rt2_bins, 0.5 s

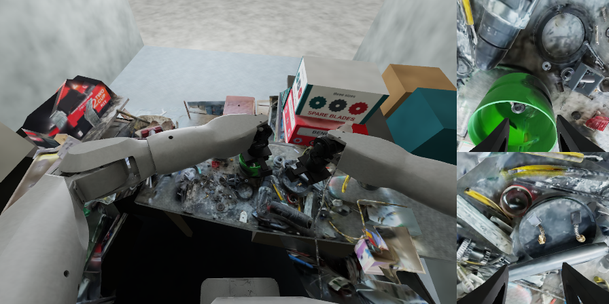R 487 -233 119, -1 0 -100, 93 36 -1, 47. L 552 -37 125, 1 0 -100, -29 96 0, 42. Base. Head 0 55. Camera 162 58 767, 57 0 -82, -1 -100 -1

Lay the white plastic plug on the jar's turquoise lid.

0 122 130 131 130 128 149 118 82 136 132 127 127 100 135 128 128 128 128 128
